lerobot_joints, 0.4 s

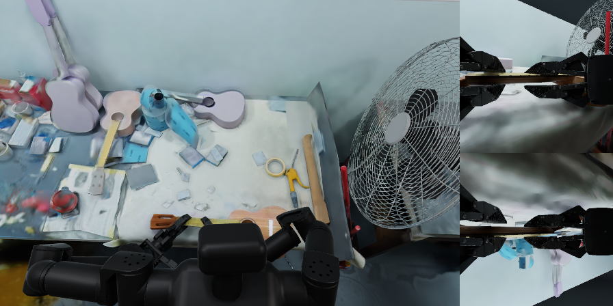R joints -54 -18 123 -124 -25 73 -71, 286 102 65, 78 59 -19, 24 0 97, 24. L joints -43 80 -114 -124 -33 21 45, 292 173 64, 75 -64 -19, -23 2 -97, 23. Camera -44 1 1249, 49 0 -87, 3 -100 1
{"right_j1.pos": -53.6, "right_j2.pos": -17.9, "right_j3.pos": 122.8, "right_j4.pos": -123.6, "right_j5.pos": -24.9, "right_j6.pos": 72.9, "right_j7.pos": -71.3, "right_grip.pos": 22, "left_j1.pos": -42.7, "left_j2.pos": 80.0, "left_j3.pos": -114.4, "left_j4.pos": -124.0, "left_j5.pos": -33.5, "left_j6.pos": 20.6, "left_j7.pos": 44.8, "left_grip.pos": 21}

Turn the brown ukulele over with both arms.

{"right_j1.pos": -60.6, "right_j2.pos": -23.7, "right_j3.pos": 115.1, "right_j4.pos": -138.3, "right_j5.pos": -31.4, "right_j6.pos": 74.2, "right_j7.pos": -60.1, "right_grip.pos": 0, "left_j1.pos": -47.9, "left_j2.pos": 92.9, "left_j3.pos": -110.6, "left_j4.pos": -138.4, "left_j5.pos": -27.3, "left_j6.pos": 15.1, "left_j7.pos": 27.7, "left_grip.pos": 0}
